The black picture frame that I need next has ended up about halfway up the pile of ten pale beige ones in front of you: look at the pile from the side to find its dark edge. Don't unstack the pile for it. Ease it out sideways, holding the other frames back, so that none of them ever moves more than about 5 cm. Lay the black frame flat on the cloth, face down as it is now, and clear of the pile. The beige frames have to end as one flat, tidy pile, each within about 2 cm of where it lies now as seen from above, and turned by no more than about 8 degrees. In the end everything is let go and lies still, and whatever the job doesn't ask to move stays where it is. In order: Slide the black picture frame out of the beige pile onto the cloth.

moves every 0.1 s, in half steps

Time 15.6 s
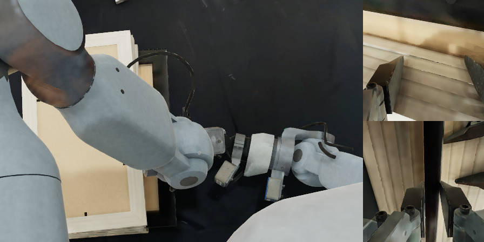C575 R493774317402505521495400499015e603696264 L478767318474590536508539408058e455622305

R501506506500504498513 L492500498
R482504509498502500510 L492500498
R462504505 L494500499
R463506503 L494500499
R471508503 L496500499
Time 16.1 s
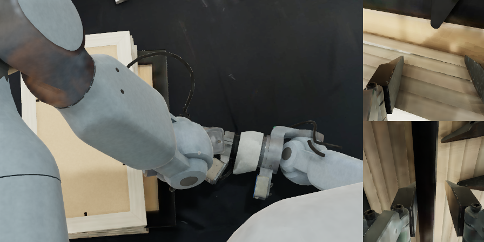C575 R488774319403505522495400499026e599696264 L478767318474590536508539408058e455622305

R484508501500500498495
R494506499500500498495
R500506498500500498475
R500504498500500498477
R508504500500500500486 L500500500
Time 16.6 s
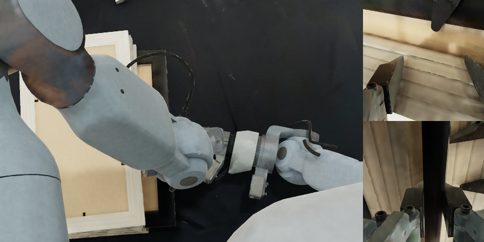C575 R486774319403505522495400499015e597697265 L478767318474590536508539408058e455622305

R514508501500500498486
R520512500500500498486
R524514501
R530516502 L502500502
R532516504
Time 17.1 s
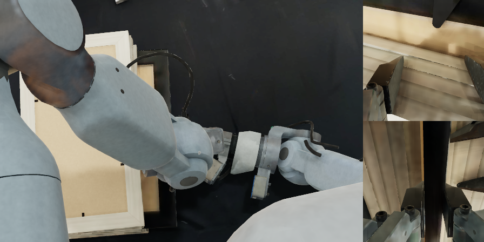C575 R487774318402503521496400499014e598697265 L478767317473590535508539408058e455622305

R535516507 L504500503
R535516507 L504500503
R535514507
R537514507
R537514507
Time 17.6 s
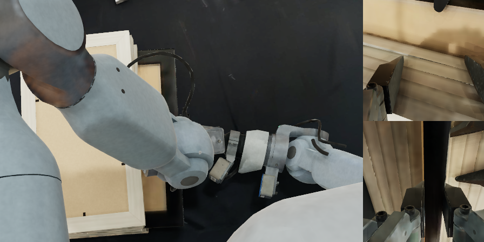C575 R490774319402504521496400498014e600696265 L478767318473590535508539408058e455622305

R537514507 L504500501
R538516505
R538516505
R537516507
R537516507
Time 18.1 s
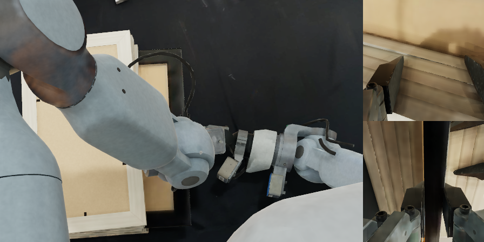C575 R495774319402503521496400498014e602695265 L478767318473590535508539408058e455622305

R539516508
R542516506
R540516506
R539516508
R539514508
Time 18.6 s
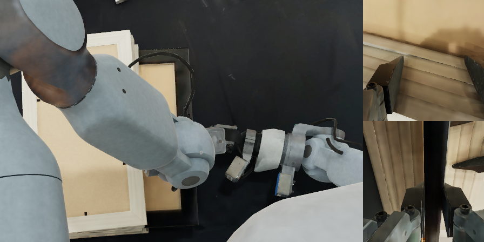C575 R499774319402503521496400498014e604695265 L478767318473590535508539408058e455622305

R542516506
R542516506
R540516506
R541516508499504496490
R540514506
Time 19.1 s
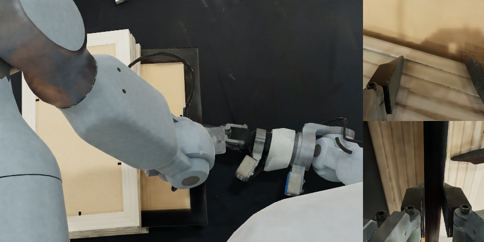C575 R504774320402503521496400498014e606694265 L478767318473590535508539408058e455622305

R540514506
R537514507
R536514505
R538516505
R540516506
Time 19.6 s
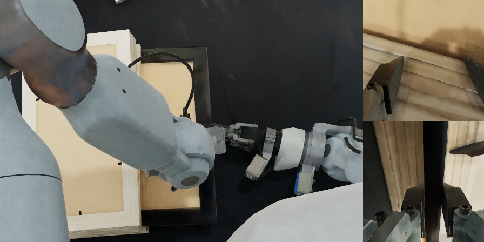C575 R508774320402503522496400499014e608693265 L478767318473590535508539408058e455622305

R538514505
R540514506
R538514503
R530516502
R522514502
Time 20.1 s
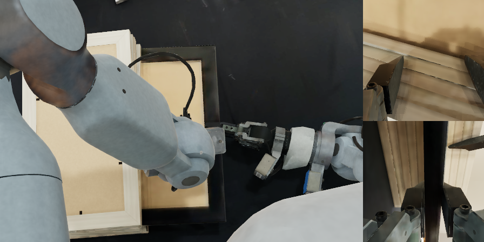C575 R513774321403503522497400499014e610692265 L478767318473590536508539408058e455622305

R518514501
R518514501
R518514501
R518514501
R518514501
R518514501
R526516503 L502500500
R534518502 L504500501
R540518504
R540516504499500494490
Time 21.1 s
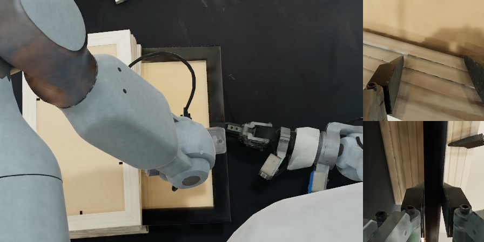C575 R516774321402503522497400499014e610692265 L478767318473590536508539408058e456622305

R542516506499500494490
R542516504
R542516504499502494490
R544516504499502494490
R544516504
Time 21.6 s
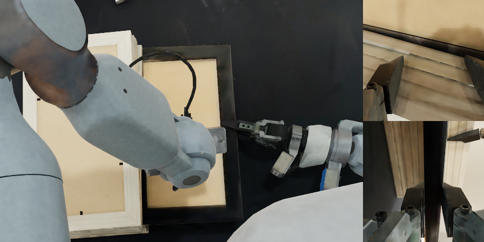C575 R522774322402503522497400499014e612691266 L479767318473590536508539408058e456622305

R544518502
R544518502
R542516502
R544516502
R544516502
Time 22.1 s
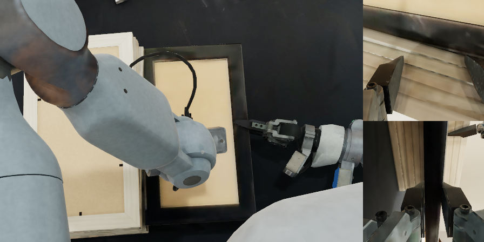C575 R530776322403505522495400499015e614690266 L479767318473590536508539408058e456622305

R544516502
R527498505
R526498505
R527500505
R528504503501500496490
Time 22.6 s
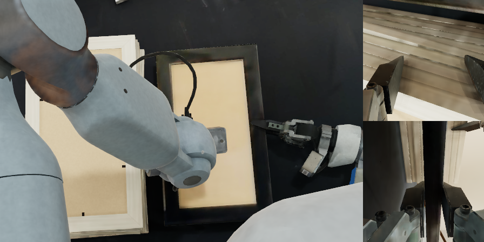C575 R537777323403506522493400499015e615689267 L479767318473590536508539408058e456622305

R528512503502500492490
R524520503500500488490 L504498501
R520526502501500486490 L512496500
R516520499502500488490 L522490502500502498500
R510518500502500490490 L532484504
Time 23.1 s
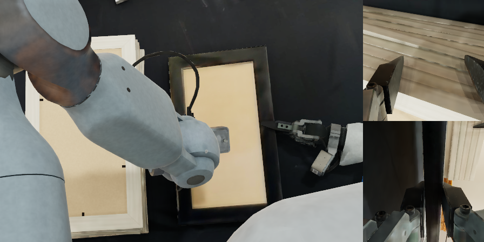C575 R543783324404517522482402498015e619687267 L480766318473590536508539408058e456621305

R506514499499500494490 L534476504503504494500
R504510499499500494490 L532472502504504491500
R504514501501500486514 L527470499504504491500
R502518500501502482500 L522470500503504493500
R503522496503502476507 L524470501504504491500
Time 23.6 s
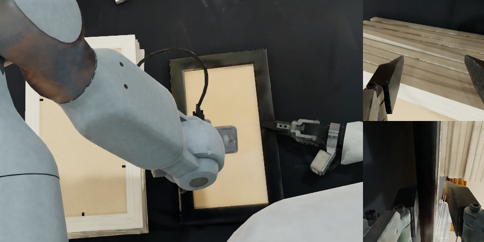C575 R544787324407529523469405497026e624684266 L485759319479590539507541409058e455617305

R499520494503500474500 L522466502504504491500
R497512495502498478504 L518468499504504491500
R497510495502500480500 L518472499504504491500
R509508494500500488500 L513478496501502494500
R520504490 L513482498501502494500
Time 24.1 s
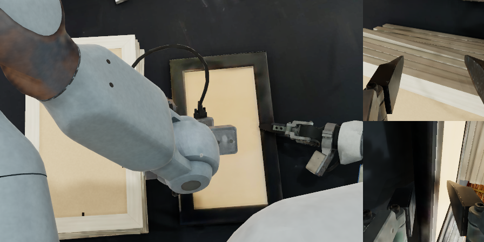C575 R545790324413543523454411495030e632679263 L488753319485590542507543410058e452611305

R541506488 L510490500
R554508482 L508496500
R559494481499500496508 L508498500
R554480482499500496508 L506498499
R541458488498500498516 L506498499
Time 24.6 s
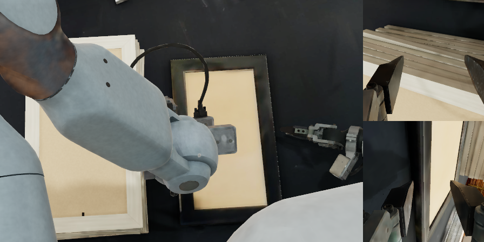C575 R556787321413544523454411495036e637675262 L488752319486590542508543410058e451611304

R529444487498500498512 L508498500
R516450489500500500511 L508498500
R510464490500500500506 L506498499
R506486491 L506498499
R507500495 L506498499
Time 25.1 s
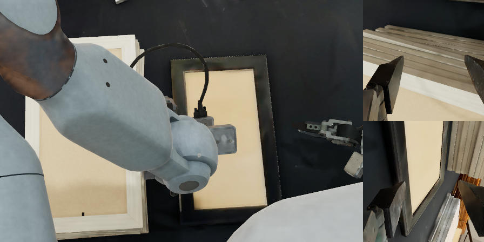C575 R559776320413544523454411495051e646665259 L488752319486590542508543410058e451611304

R505508495 L508498500
R507508495 L508498500
R507508495 L506498499
R507508495 L506498499
R507508495 L506498499
R507508495 L506500499
R505506497 L506500499
R504504499 L504500501
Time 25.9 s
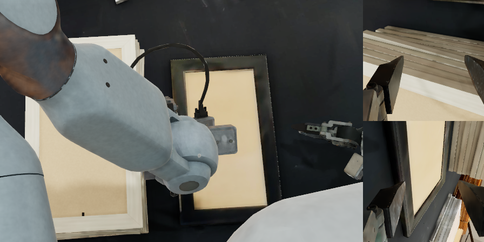C575 R560776320413544523454412495051e646665259 L488752319486590542508543410058e451610304

hold
hold
hold
hold
hold
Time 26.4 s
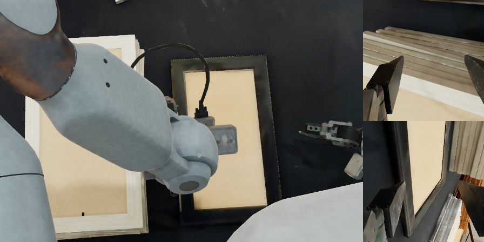C575 R560776320413544523453412495051e646665259 L489752319487590542508543410058e451610304

hold
hold
hold
hold
hold
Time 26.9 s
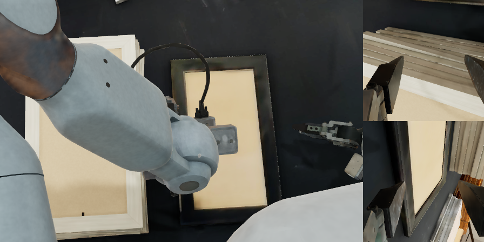C575 R560776320414544523453412495051e646665259 L489752319487590542508543410058e451610304

done
